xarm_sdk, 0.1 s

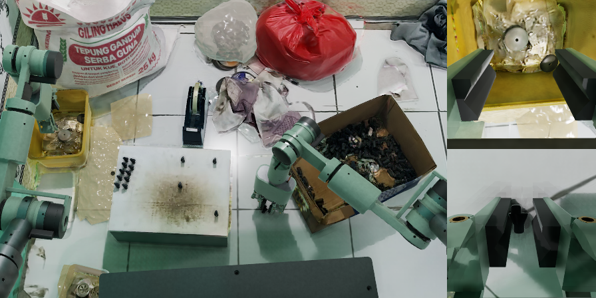R 412 -108 20, -4 3 -100, -54 -84 -1, 16. L 646 444 162, 12 6 -99, 99 -3 11, 45. Camera 13 37 1355, 40 -2 -92, -6 -100 0
right.set_servo_cartesian([412.3, -107.7, 19.7, -179.6, 3.1, -32.8])
right.set_gripper_position(177)
left.set_servo_cartesian([646.5, 444.3, 161.7, 173.4, -3.7, 88.5])
left.set_gripper_position(503)

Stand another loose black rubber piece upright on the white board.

right.set_servo_cartesian([412.1, -107.4, 16.9, -179.5, 3.3, -32.6])
right.set_gripper_position(178)
left.set_servo_cartesian([646.6, 444.5, 161.5, 173.4, -3.8, 88.6])
left.set_gripper_position(523)
